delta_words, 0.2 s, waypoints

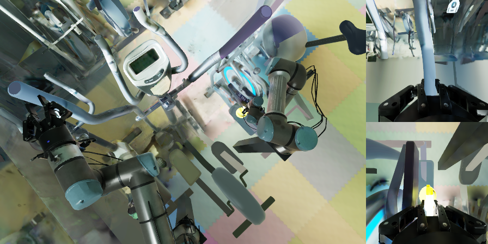R 542 1732 370, 1 100 0, -75 0 -66, 31. L -416 566 140, -60 15 79, -80 0 -60, 36. Camera 2190, 0 99 15, 100 0 0

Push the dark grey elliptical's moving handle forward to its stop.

R right 1 down 17 away 1 tipright 1 close 31 L left 9 away 8 tipaway 0 close 1
